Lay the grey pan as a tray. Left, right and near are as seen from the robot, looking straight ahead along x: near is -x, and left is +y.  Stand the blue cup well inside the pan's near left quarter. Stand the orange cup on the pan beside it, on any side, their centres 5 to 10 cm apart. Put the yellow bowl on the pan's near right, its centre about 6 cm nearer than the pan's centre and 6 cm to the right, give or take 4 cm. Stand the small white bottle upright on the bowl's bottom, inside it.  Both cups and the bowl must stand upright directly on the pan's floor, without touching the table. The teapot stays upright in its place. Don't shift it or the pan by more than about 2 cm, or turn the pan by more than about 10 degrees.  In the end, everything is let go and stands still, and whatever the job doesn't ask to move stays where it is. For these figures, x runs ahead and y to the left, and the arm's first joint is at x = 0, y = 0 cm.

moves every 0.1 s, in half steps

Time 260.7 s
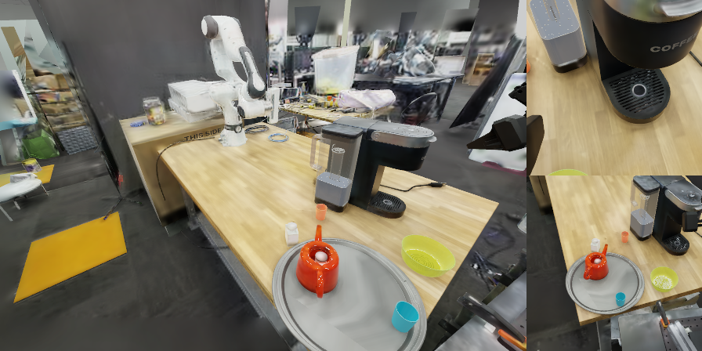C530 R625550361468567568591501542087

R493508491500496500481
R486518485498494499482
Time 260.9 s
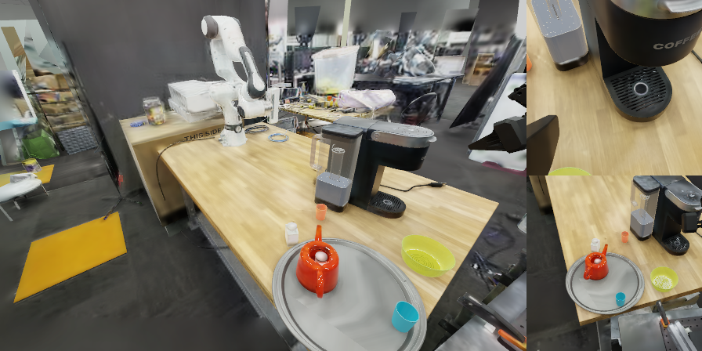C530 R624552360468567567590501543067

R468542463494486498495
R455558446493478495506
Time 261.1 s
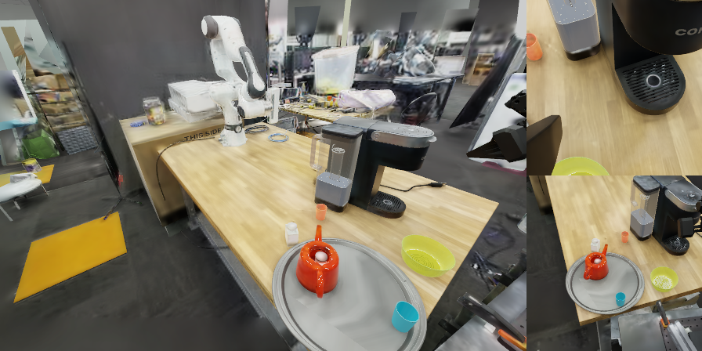C530 R621556356464569564588501548068

R442576431489470494500
R436582422488466492500
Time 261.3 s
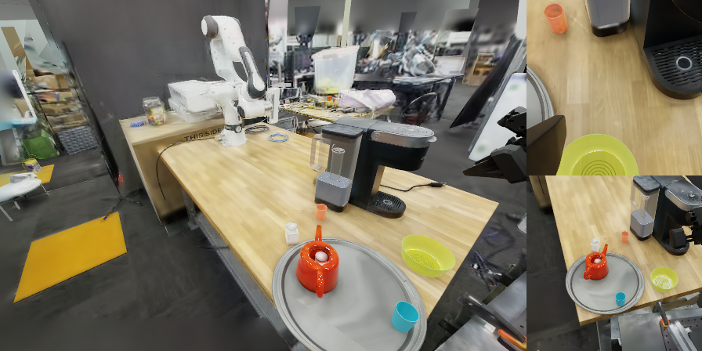C530 R615564349460572557582501557067

R433586419489464490500
R431586418487462489500
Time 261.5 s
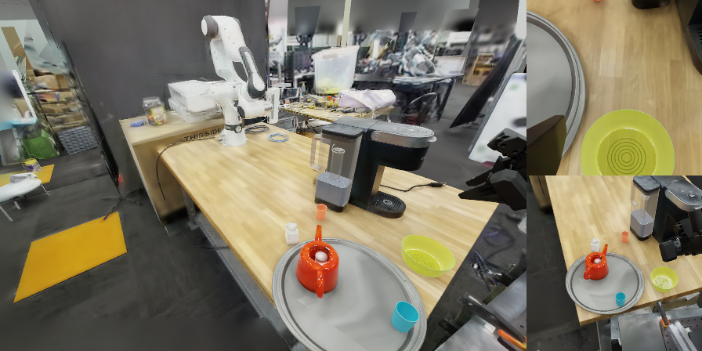C530 R608572340456576548574501567067

R431586418488462487500
R433586419488464485500
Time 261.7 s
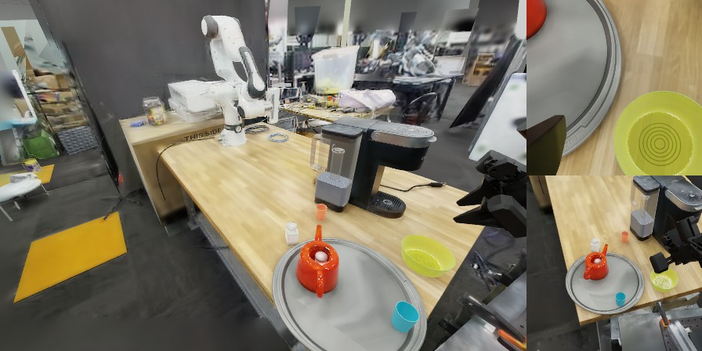C530 R603579334454579541567501574067

R434586417491464484500
R434586417490462486500
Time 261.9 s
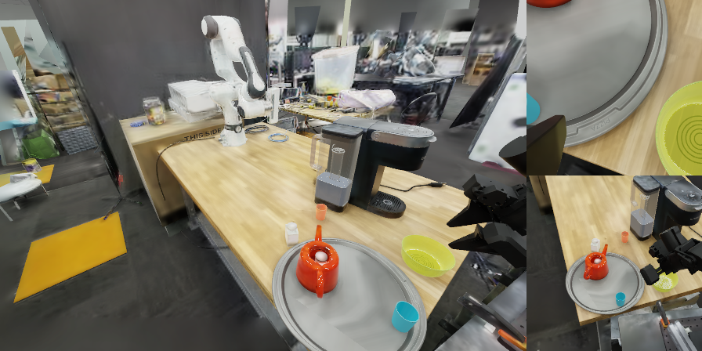C530 R596587326453582532557501582067

R433586419492464487500
R435586420492464487500
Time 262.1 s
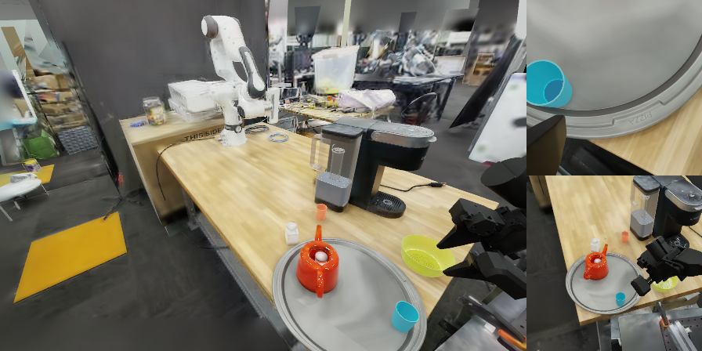C530 R588598316454586521543501590067

R440580424496468488500
R448570433497474490500
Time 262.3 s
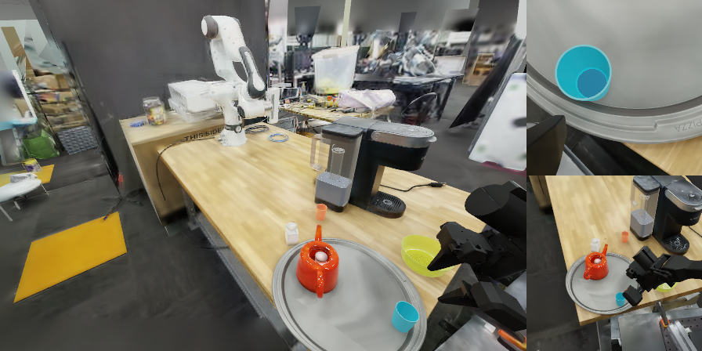C530 R582606308456588515533501594067

R463548455499482496500
R476530472499490497500
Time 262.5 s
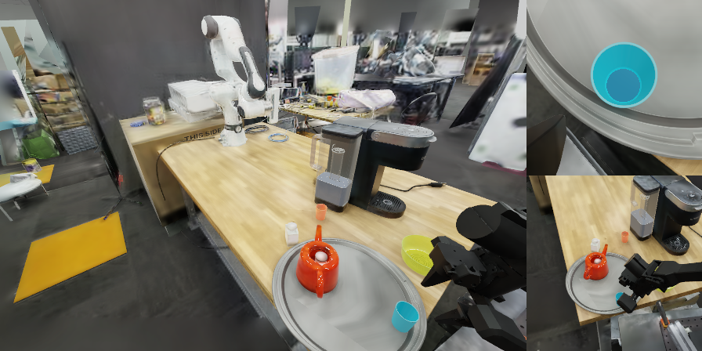C530 R579610304456589512528501596067

R489514490
R498506495
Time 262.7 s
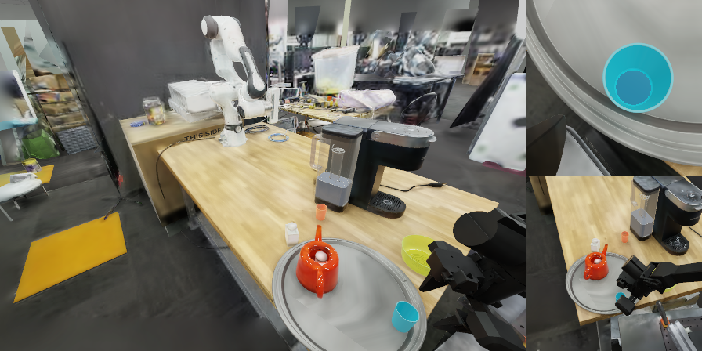C530 R578611303456589511526501596067

hold
hold
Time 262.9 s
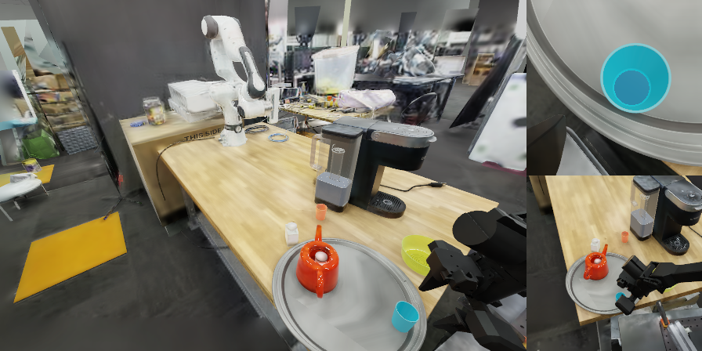C530 R578611303456589512527501596067

hold
R493510502
R488520504
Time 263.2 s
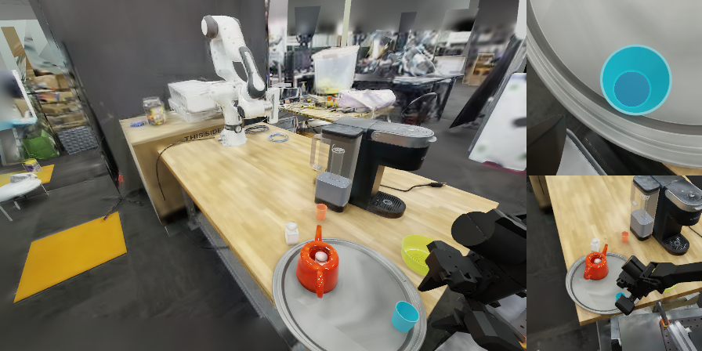C530 R578612303456589512527501596067

R474542508501498503500
R467560509
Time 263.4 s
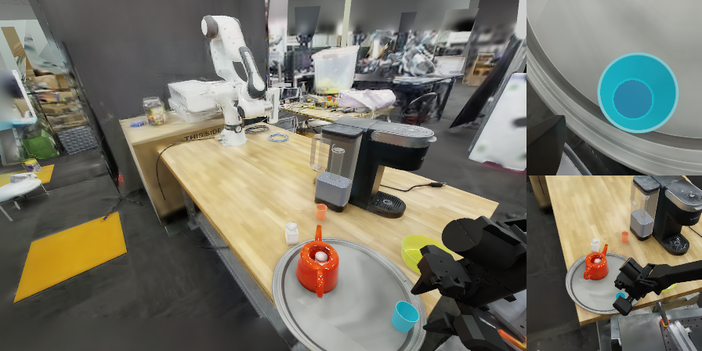C530 R576615303456589512527501596067

R469554508
R478542507
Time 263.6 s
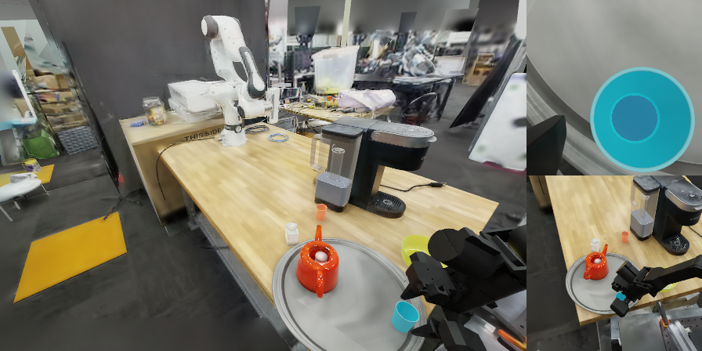C530 R572622305456589512526500596067

R486526504
R490516503
